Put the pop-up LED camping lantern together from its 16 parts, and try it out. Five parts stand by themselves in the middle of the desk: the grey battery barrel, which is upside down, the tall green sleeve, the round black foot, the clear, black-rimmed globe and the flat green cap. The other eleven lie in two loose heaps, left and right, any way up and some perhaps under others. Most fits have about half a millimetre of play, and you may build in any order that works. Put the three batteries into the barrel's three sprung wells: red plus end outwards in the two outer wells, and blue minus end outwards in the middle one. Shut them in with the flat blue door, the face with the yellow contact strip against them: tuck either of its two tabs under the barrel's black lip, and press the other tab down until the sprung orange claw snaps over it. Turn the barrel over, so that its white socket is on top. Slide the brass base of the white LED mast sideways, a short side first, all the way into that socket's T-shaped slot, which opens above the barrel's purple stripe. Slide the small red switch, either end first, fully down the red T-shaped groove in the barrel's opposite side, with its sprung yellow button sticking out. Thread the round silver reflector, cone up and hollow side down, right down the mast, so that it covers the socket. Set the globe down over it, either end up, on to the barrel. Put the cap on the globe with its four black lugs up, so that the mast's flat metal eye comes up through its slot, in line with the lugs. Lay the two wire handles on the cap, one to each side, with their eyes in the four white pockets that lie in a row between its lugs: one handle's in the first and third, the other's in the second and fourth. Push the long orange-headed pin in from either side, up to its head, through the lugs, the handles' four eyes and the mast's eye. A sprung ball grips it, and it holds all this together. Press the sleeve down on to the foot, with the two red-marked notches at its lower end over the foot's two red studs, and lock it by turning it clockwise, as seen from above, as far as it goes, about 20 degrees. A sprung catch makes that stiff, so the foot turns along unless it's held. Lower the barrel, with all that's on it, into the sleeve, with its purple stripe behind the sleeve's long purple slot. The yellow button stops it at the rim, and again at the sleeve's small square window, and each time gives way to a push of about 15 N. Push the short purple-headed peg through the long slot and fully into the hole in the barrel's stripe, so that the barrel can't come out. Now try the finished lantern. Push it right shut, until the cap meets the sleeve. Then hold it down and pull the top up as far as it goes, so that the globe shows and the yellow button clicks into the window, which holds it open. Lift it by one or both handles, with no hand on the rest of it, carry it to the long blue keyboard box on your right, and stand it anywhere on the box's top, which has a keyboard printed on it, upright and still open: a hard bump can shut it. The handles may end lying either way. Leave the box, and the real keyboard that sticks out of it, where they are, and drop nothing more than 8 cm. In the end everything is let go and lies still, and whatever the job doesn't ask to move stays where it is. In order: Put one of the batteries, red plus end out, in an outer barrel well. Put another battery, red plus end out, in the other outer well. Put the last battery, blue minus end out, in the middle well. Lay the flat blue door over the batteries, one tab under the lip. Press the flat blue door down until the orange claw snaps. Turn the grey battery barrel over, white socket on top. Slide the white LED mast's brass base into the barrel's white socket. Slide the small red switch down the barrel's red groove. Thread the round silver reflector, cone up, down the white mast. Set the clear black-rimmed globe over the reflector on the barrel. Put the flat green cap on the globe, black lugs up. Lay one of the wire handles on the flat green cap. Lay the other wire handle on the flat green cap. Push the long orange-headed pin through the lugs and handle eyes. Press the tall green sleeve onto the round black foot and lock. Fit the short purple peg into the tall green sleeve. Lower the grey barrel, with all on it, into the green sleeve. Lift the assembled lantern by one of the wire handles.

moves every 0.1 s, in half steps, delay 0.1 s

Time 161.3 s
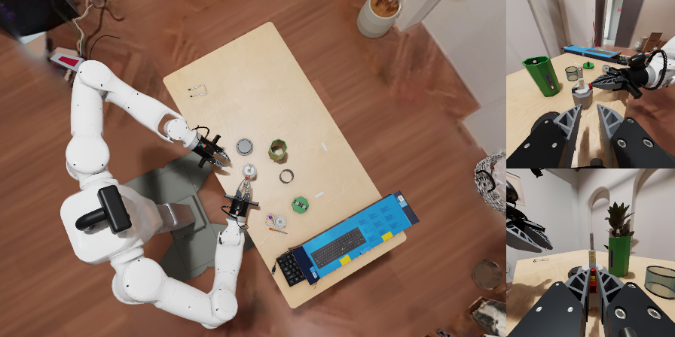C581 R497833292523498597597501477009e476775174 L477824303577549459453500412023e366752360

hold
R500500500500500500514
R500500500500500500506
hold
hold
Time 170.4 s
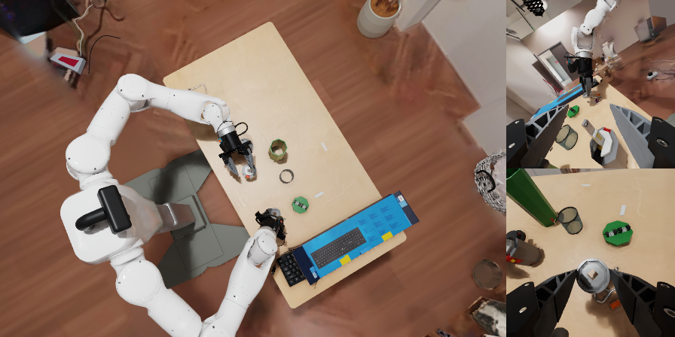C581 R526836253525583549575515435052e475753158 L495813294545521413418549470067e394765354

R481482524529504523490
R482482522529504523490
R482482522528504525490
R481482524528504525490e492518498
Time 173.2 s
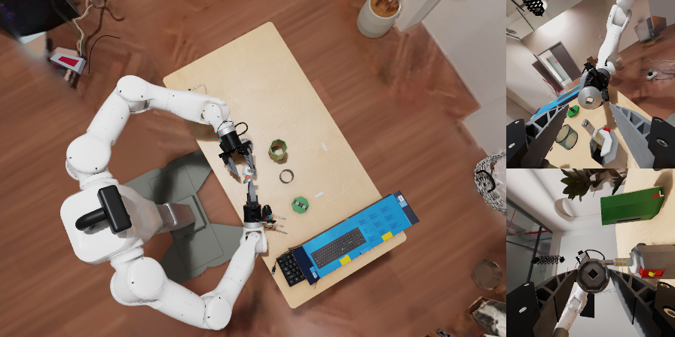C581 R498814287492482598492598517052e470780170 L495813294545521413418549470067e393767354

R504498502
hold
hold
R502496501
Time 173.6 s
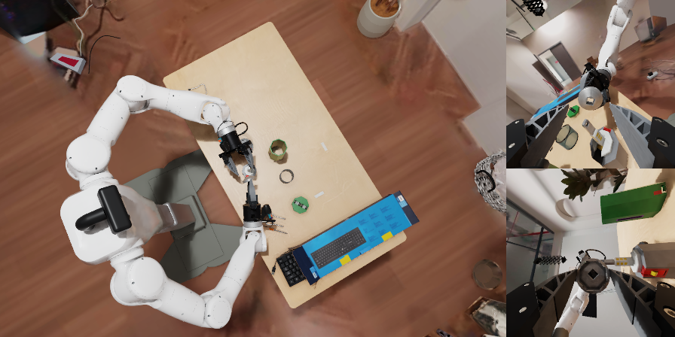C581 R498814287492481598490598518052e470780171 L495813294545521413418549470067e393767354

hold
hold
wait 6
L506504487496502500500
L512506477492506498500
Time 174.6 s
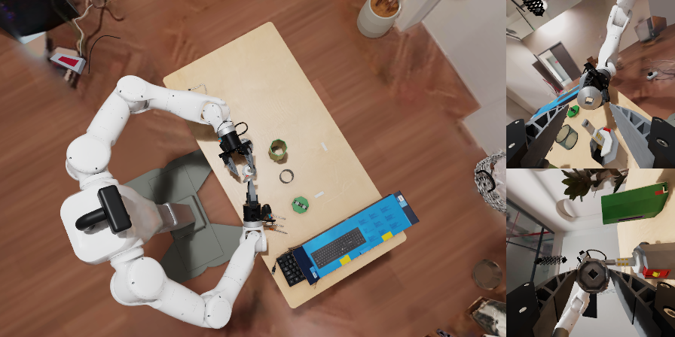C581 R498814288492481598490598519052e470780171 L495813293544521413418549470067e394767353

L509506482494504499500
L508504488
L508504488497500501500
L508504484
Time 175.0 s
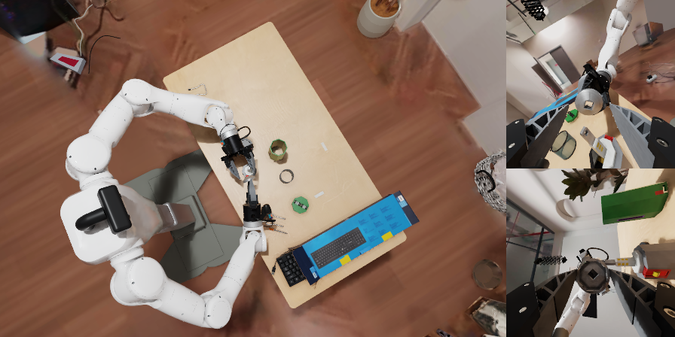C581 R498814288492481598490598519052e470780171 L497814290542517411418549470067e397769352

L504504491
L504502493
L506504492
L506504487e503514490
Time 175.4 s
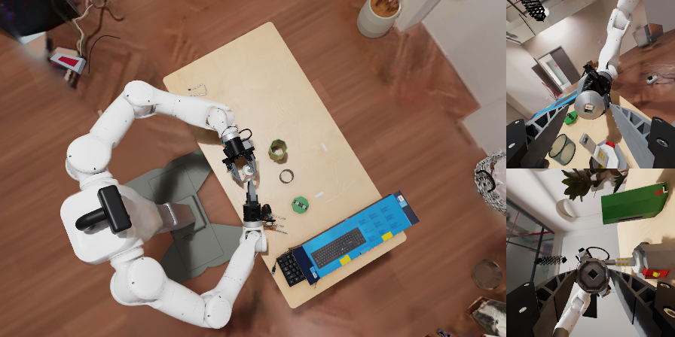C581 R498814288492481598490598519052e470780171 L498814287542517411418548470067e398770350

L505504489e502514492
L503500495
hold
hold
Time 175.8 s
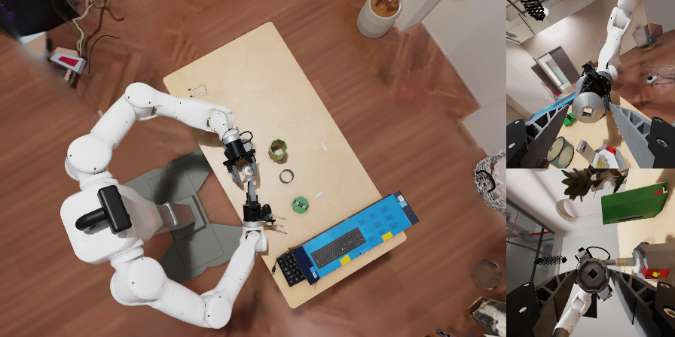C581 R498814288492481598490598519052e470780171 L499815285542517411417548470067e399772349

hold
L502500501500500500471
L502500501500500500471
L502500501500500500481
L500500500500500500487
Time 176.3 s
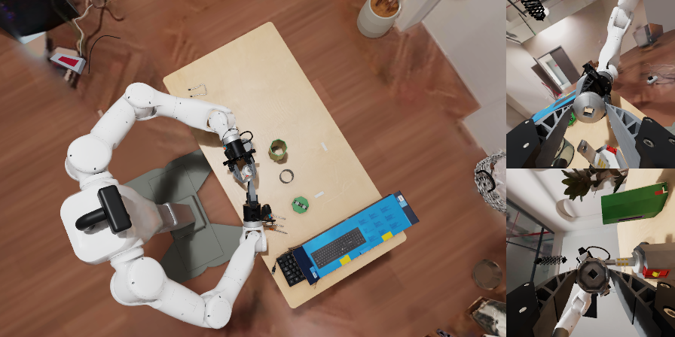C581 R498814288492481598490598519052e470780171 L499815285542517411418548470052e399772349

L500500500500500500487
L500500500500500500487
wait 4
R500500500500500500514
R500500500500500500513
R500500500500500500510
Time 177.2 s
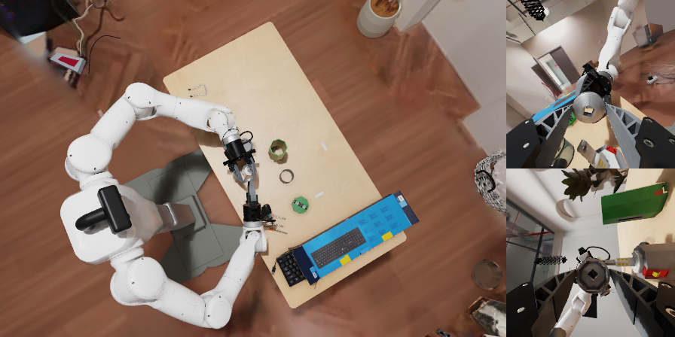C581 R498814288492481598490598519058e470780171 L499815285542517411418548470052e399772349

hold
R504506470 L500484504513500506490
R504512442499498497500 L501470507527498513490
R507514450499494484500 L500452509533500514490
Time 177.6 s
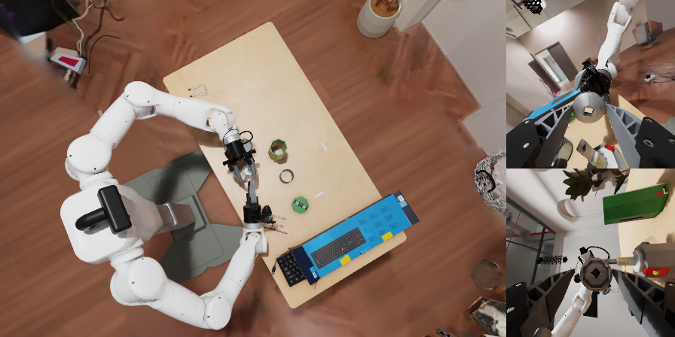C581 R499813284492480598491598520063e470780170 L499814286542524412416546472052e398770351

R508510475499490470500 L499450506531500513490
R509500496502486465500 L498456508531500513490
R511498501502486465500 L498460508533500514490
R509500504502488465500 L499464511533500514490
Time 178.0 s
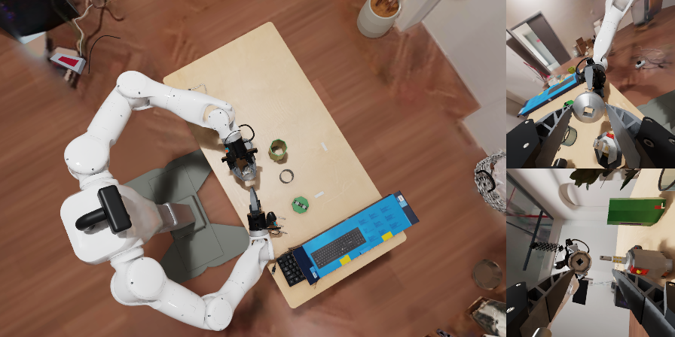C581 R500815279482482597507598520063e471778170 L499807287539545420411541480052e398760355

R510500503502488465500 L501466512531500513490
R508500502501486467500 L503476513533498514490
R510500503499486466500 L501480512533500514490
R509500504500486464500 L501484512532500516490e534472490
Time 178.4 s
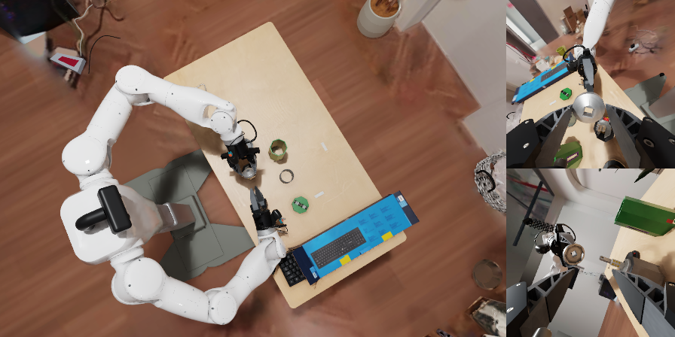C581 R502815279467488594531592523063e476777176 L498802291532570436406533489052e403751356

R509498504502486465500e512498526 L502490514532500516490e538474486
R510498503502486465500e511498523 L504494511530500515490
R512496504504488466500 L504500515531498513490
R512496504502488465500 L503510513532498516490
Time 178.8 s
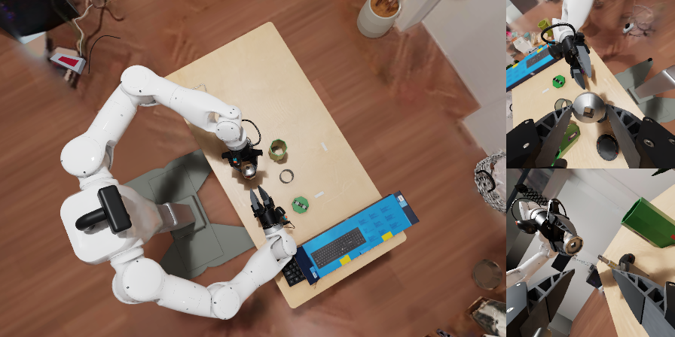C581 R503815279456497590551581528063e479775181 L498801294523586454403523494052e410745353

R509498504502488465500 L501516512532498516490
R508498502502486465500 L502522510532500516490
R508500502501486467500 L500526509532500516490
R510500503501486467500 L501530507534498517490
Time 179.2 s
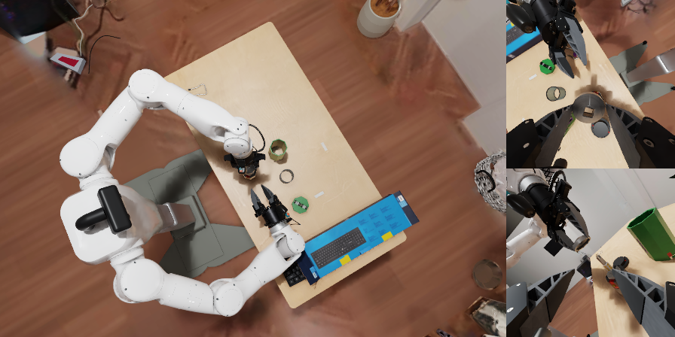C581 R505814279449508586567566534063e482772184 L498805297512596475401512497052e420739347

R508500502502486465500 L501532507534498517490
R507498504502488470500 L502536505525500513490
R505498503500490478500 L502534505516500508490e527480469
R503500504500492482500 L499532506511498505490e519480476
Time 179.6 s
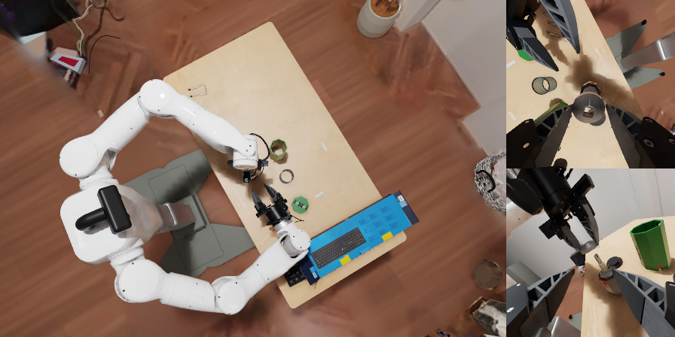C581 R507814279445519581577549541063e484769187 L498812298502600494400502497052e429735339

R502500501501494485500 L501522507509500504490
R504502502500492478500 L501510503
R507502499500488469500
R512498499500486464500
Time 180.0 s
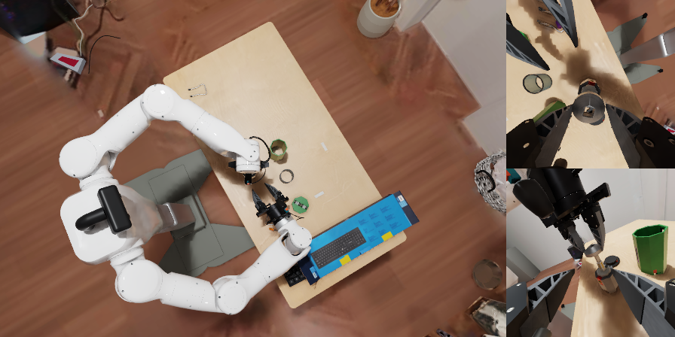C581 R508814279443527578581537546063e485767187 L498816298500600499400500497052e431733336

R511498501502486465500
R511498501502486465500 Le502480496
R509500500499486466500 Le503478495
R510498498499488466500 L502498505
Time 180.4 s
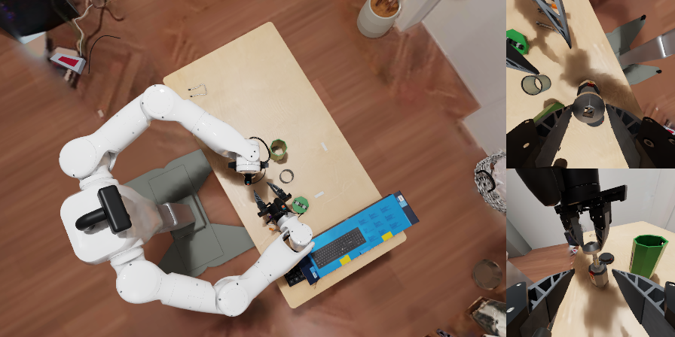C581 R510814280444539573582518554063e487763187 L498816298499600498400499497052e431732335

R509498500502486465500
R505498498501492480500e505478494
R502498501501498494500e504484500
R502504496
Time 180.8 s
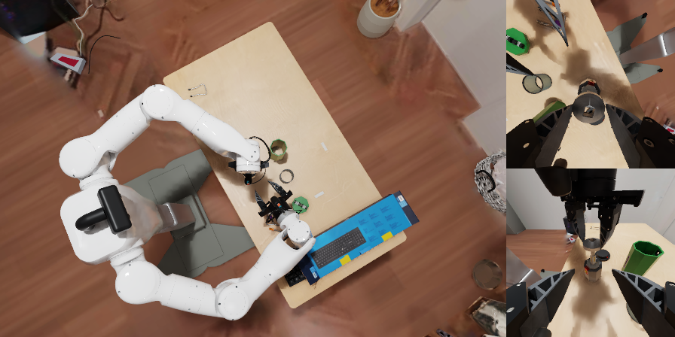C581 R512813280448549569580500560063e488759186 L498816298499600499400499497052e432731335

hold
hold
hold
hold
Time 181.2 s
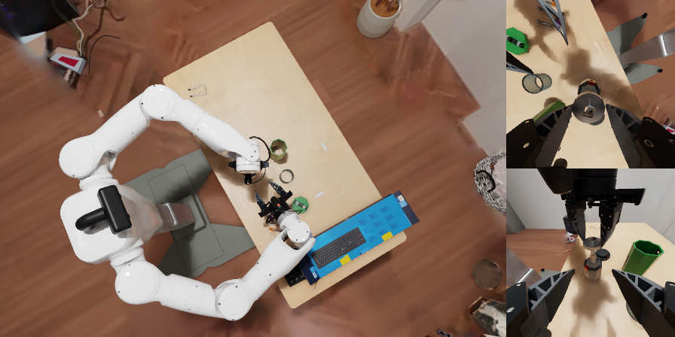C581 R512814280448550569580500560063e488758186 L498816298499600499400499497052e431731335

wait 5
L500506500504498497490
L503512499504498496490
L500510500
L499508502
L499508502
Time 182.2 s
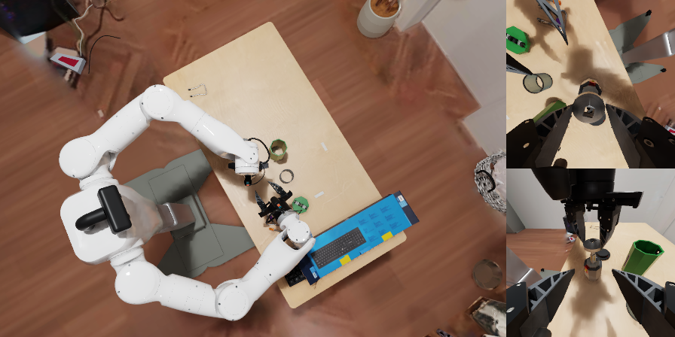C581 R512814280448550569580500560063e488758186 L498817298502600501400502497052e432731335

L499510502
L499512502
L499514502e503496495
L501514503e505496494
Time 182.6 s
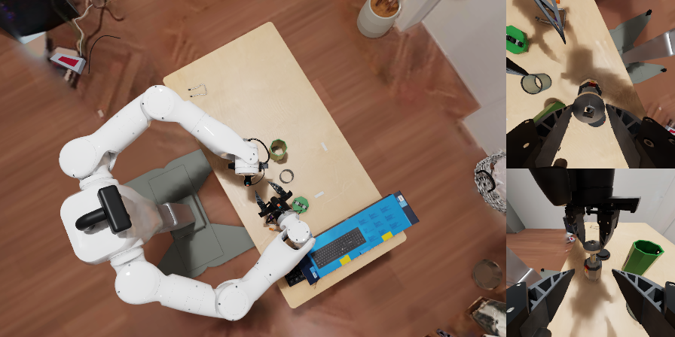C581 R512814280448550569580500560063e488758186 L498819298502600501400502497052e432732335

L502506505
hold
hold
hold
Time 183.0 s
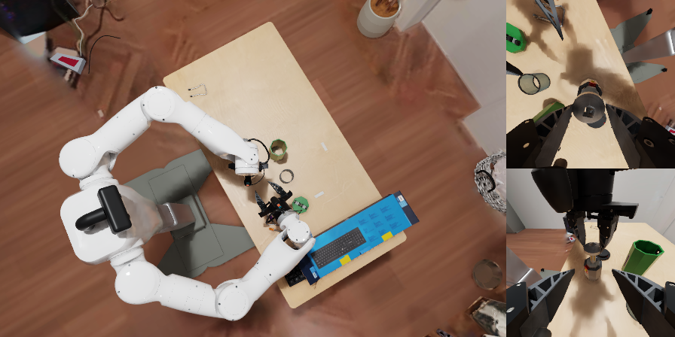C581 R512814280448550569580500560063e488758186 L498820298501600501400501497052e432731334

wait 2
L500512500
L500522500
L498526499
L497522501
L497516501
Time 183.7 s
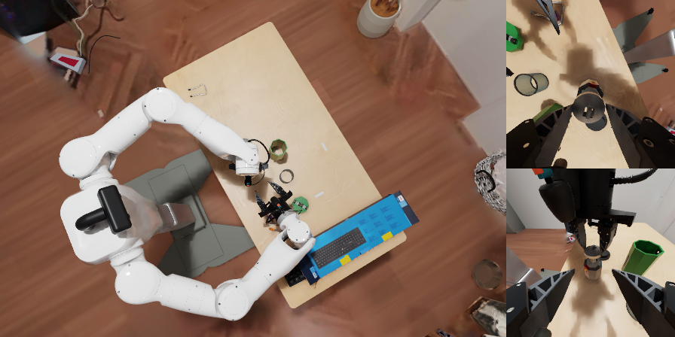C581 R512814280448550569580500560063e488758186 L498823298502600501400502496052e433733334

L497512501
L500510500
L500510500
L500510500
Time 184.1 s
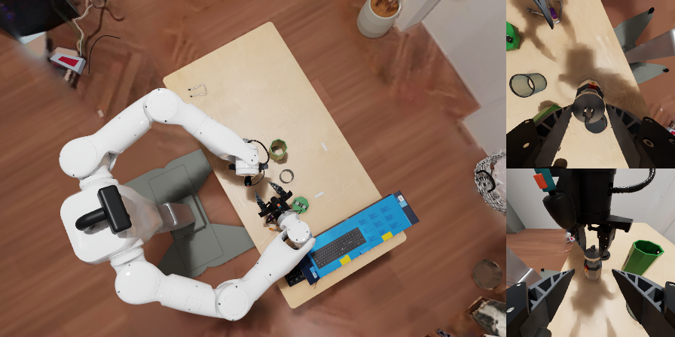C581 R512814280448550569580500560063e488758186 L498825298501600501400501496052e433734334

L499510502
L499510502
L500512500
L500508500
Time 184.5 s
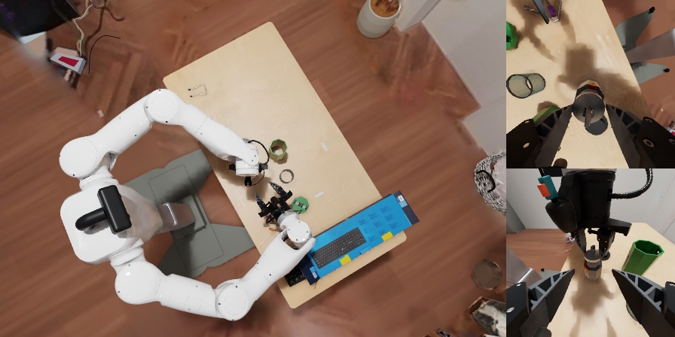C581 R512814280448550569580500560063e488758186 L498827298501600501400502496052e433735334

L500504500
hold
hold
L499512502
L499522502
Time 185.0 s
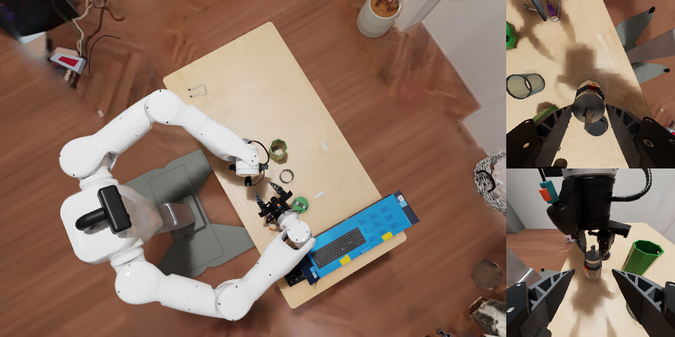C581 R512814280448550569580500560063e488758186 L498828298502600501400502496052e433736334

L497524501
L498514499
L500512500
L500514500
